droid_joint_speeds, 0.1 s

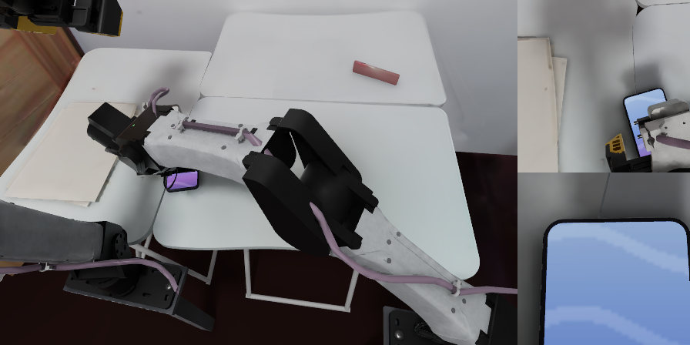R joints 72 150 131 -48 29 49, 257 257 28, 56 18 -81, 29 -96 -1, 94. L joints 13 76 98 -84 5 11, 271 323 315, 49 3 -87, 3 -100 -2, 94. Camera -77 -30 554, 51 17 -84, 20 -98 -8

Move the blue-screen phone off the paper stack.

[0.00, 0.01, -0.05, 0.08, -0.01, 0.00, 0.00, 0.00, 0.00, 0.00, 0.00, 0.00, 0.00, 0.00]
